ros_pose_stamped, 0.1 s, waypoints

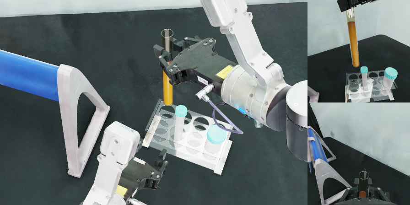R 506 -3 296, 69 63 -36, 66 -75 -5, 18. L 408 29 127, 78 -43 -45, -47 -88 2, 39. Camera 104 26 849, 49 -1 -87, -2 -100 0
right_pose: {position: {x: 0.5056, y: -0.0026, z: 0.2965}, orientation: {x: -0.776, y: -0.278, z: -0.523, w: 0.217}}
right_gripper: {position: 0.0176}
left_pose: {position: {x: 0.4083, y: 0.0292, z: 0.1269}, orientation: {x: 0.828, y: -0.202, z: 0.505, w: 0.134}}
left_gripper: {position: 0.0387}

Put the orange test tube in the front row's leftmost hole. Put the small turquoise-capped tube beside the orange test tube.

right_pose: {position: {x: 0.5055, y: 0.0105, z: 0.2811}, orientation: {x: -0.781, y: -0.274, z: -0.517, w: 0.219}}
right_gripper: {position: 0.0000}
left_pose: {position: {x: 0.3950, y: 0.0458, z: 0.1320}, orientation: {x: 0.834, y: -0.206, z: 0.494, w: 0.131}}
left_gripper: {position: 0.0402}
